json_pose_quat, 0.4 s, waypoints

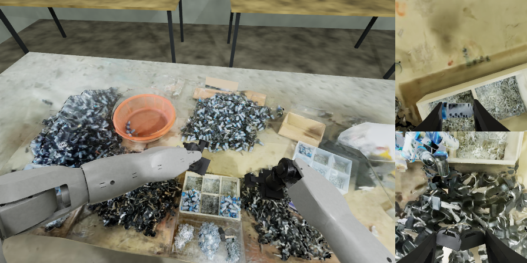R 483 -197 99, 9 17 -98, 99 -7 7, 51. L 594 53 89, 29 -16 -94, -42 -91 2, 31. Base. Camera 160 61 839, 65 0 -76, 0 -100 0
{"right": {"position": [0.483, -0.197, 0.099], "rotation": [0.034, -0.726, -0.681, -0.091], "gripper": 0.051}, "left": {"position": [0.594, 0.053, 0.089], "rotation": [0.045, 0.963, -0.212, 0.162], "gripper": 0.031}, "base": [0.000, 0.000, 0.000]}

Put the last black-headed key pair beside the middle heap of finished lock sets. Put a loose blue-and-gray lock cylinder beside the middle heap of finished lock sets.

{"right": {"position": [0.637, -0.159, 0.083], "rotation": [0.017, -0.639, -0.765, -0.083], "gripper": 0.041}, "left": {"position": [0.700, 0.033, 0.067], "rotation": [0.049, 0.960, -0.225, 0.158], "gripper": 0.021}}
